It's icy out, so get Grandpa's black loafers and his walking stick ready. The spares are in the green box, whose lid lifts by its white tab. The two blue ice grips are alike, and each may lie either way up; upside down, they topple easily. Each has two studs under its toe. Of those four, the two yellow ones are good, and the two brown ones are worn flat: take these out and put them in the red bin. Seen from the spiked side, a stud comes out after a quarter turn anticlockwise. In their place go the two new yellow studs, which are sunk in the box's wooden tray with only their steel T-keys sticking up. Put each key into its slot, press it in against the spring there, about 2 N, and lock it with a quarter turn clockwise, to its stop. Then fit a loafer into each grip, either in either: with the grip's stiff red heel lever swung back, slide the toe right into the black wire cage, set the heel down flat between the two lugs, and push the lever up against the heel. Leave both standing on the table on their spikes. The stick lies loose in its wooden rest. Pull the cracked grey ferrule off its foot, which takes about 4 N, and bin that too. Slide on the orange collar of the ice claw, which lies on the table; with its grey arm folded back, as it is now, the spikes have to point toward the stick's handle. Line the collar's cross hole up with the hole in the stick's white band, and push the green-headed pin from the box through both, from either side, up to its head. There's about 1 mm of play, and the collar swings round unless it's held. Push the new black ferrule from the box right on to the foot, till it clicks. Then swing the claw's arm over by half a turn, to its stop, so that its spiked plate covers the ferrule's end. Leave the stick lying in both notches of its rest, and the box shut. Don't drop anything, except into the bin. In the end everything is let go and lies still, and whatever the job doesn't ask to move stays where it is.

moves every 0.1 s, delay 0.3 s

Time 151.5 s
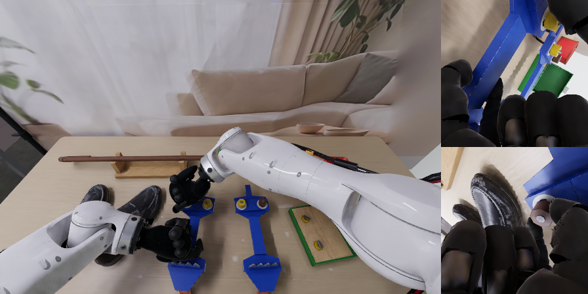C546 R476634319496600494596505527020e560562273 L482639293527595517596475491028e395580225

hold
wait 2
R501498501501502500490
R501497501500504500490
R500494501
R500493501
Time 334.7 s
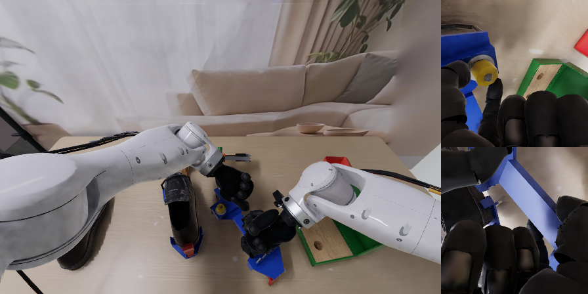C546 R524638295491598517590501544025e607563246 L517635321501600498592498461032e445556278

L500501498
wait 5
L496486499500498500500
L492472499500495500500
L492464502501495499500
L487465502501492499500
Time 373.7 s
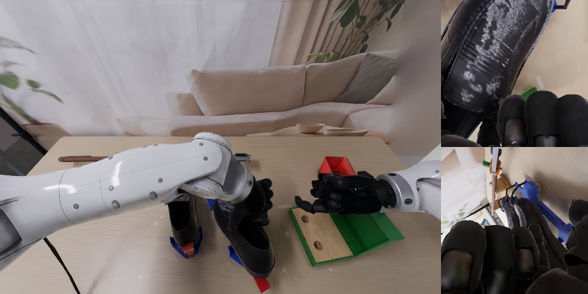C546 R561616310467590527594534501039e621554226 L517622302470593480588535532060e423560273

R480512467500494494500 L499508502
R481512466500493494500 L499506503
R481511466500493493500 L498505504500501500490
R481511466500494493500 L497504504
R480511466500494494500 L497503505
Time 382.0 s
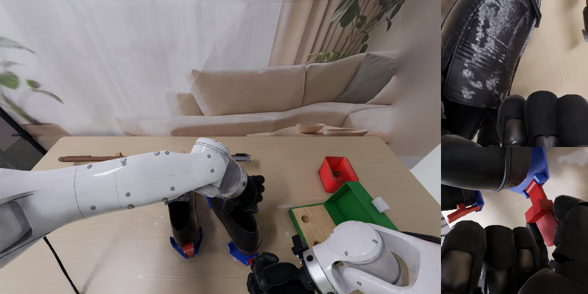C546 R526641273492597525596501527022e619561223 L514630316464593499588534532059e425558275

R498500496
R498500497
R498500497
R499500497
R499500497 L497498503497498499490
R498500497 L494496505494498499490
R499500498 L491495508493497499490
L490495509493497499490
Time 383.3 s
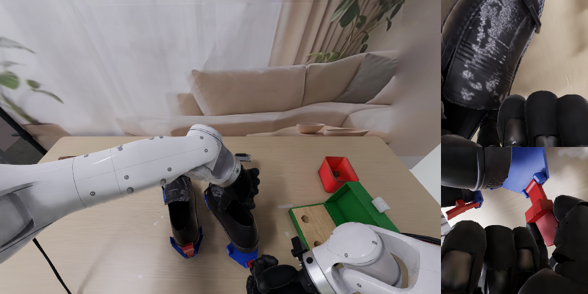C546 R525641271491597524596502528022e619561223 L512628317467593487589536530059e425557275

L497500503
L497500503
L497500503
L496502502504500502490
L496505501507500502490
L495506500506500503490
L495508499506499503490
L496509498507499504490
L496509498506499504490
L495509498505500504490
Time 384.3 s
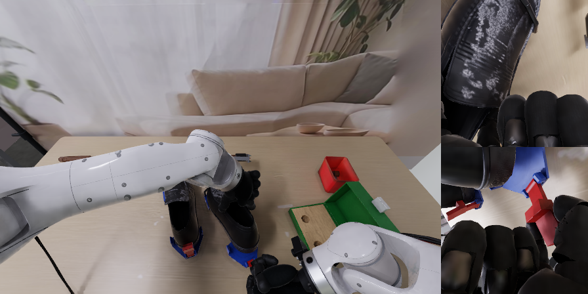C546 R525641272492597524596501528022e619561223 L512629317466594494588535531059e424557275

L496511498505500504490
L500500500500500500490
L500500500500500500490
hold
hold
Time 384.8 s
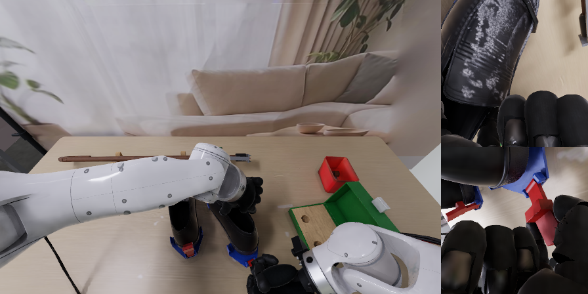C546 R526641272492597524596501528022e619561223 L513631316463593502587534534059e424558274

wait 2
L499503500
L498506500
L497508500501499502490
L500500500500500500490
L500500500
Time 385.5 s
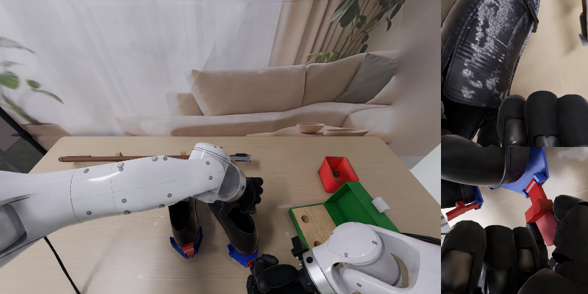C546 R526641272492597524596501528022e619561223 L513631316463593502588534534059e424558274

hold
hold
hold
L500501500501500501490
L500502500503500502490
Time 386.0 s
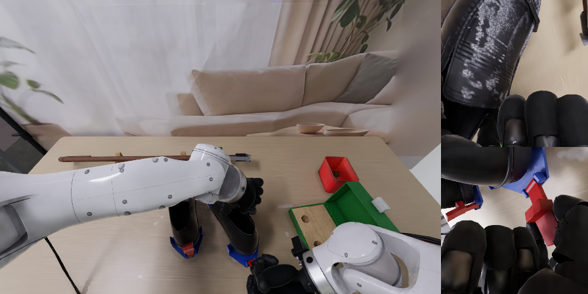C546 R526641272492597524596501528022e619561223 L513631315463593502588534534059e424558274

L500502500504501503490
L499503500503501503490
L499504500503501503490
L499504500503501503490
L498506500
L498507500
L497508500
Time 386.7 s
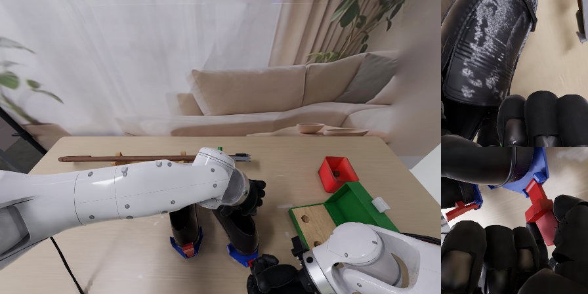C546 R526641272492597524596501528022e619561223 L514631315460591508587535534059e425558274

L497510499
L496509499
R498499499 L496509499
R498499499 L496508499
R498499499 L495508499
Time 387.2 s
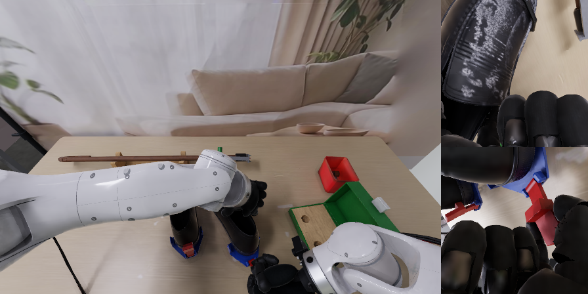C546 R526641272492597524596501528022e619561223 L514632315460591509587535534059e426559274

R498499499 L495508499
R498499499 L495508499
R498499499 L495508499
R498499499 L495508499
R498499499500500501506 L495507499
L495507498
R499499499500500500514 L495507498499500501490
R499499500500500500510 L495506497
R500499497500500500514 L495506497499501502490
R502499496500500500512 L495506496
R507497487501500499507 L495506496
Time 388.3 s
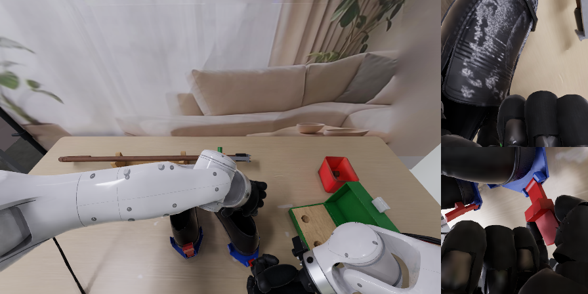C546 R526641272492597524596501528028e619560223 L514632316461591509588535533059e426559274

R512495480 L496506496
R512487478502501500500 L496506496
R510479481504500501500 L496506496
R507474491509499503484 L496506496
R505473498513498504484 L496506496
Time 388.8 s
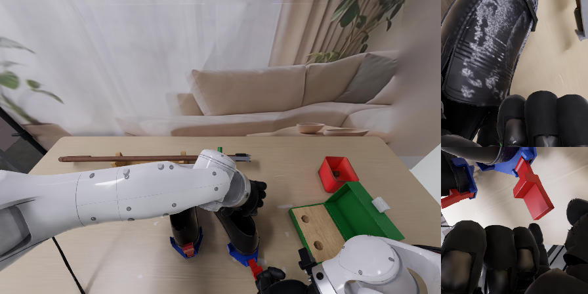C546 R528639264492597523596501529038e622555219 L514632316460591509588535533059e426558274

R505490500516497505470 L496506496
R505507499517497505478 L496506496
R506519498509499503500 L496506496
R506521500503500501500 L496506496
R503518504503500500500 L496506496
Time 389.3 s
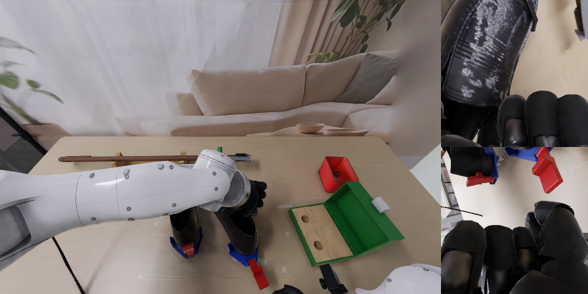C546 R530631258482588544594502534000e626543214 L514632316460591509588535533059e426558274

R503514504 L496506496
R502511505 L496506496
R502509506502501500500 L496506496
R502508506503501500500 L496506496
R503509505 L496506496
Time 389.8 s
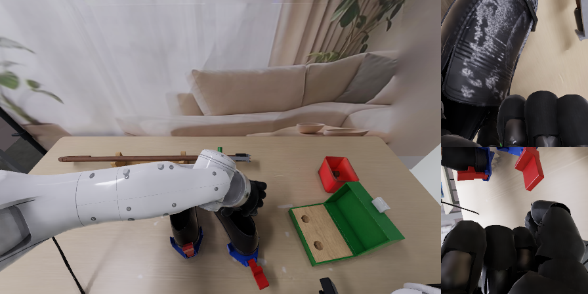C546 R531639257480587546593502536000e625546213 L514632316460591509588535533059e426558274

R503509504 L496506496
R502507505502501500500 L496506496
R502504506 L496506496
R502502505 L496506496
R502501505 L496506496
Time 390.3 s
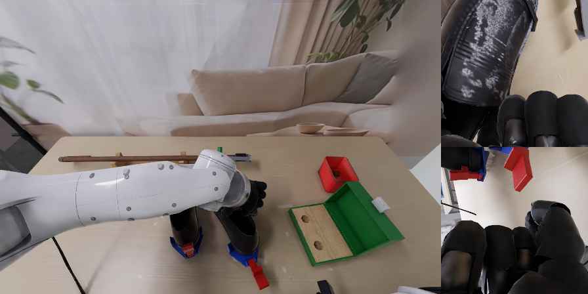C546 R531642257480586547593502536000e625549214 L514632316460591509588535533059e426558274

R502500505 L496506496
R502500506 L496506496
R502500506 L496506496
R502500505 L496506496
R501500504 L496506496
R500500502 L496506496
L496506496
